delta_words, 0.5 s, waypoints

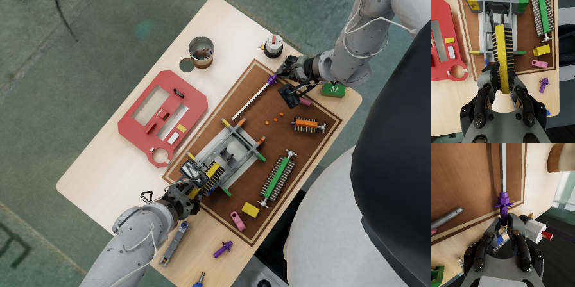R 203 1079 418, -60 78 21, -57 -59 57, 14. L -51 983 47, 44 80 42, 73 -4 -69, 17. Camera 1109, 0 98 17, 100 0 0

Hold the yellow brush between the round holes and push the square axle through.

R left 1 down 1 near 1 close 14 L right 14 up 10 away 131 cw 2 tipright 2 close 17
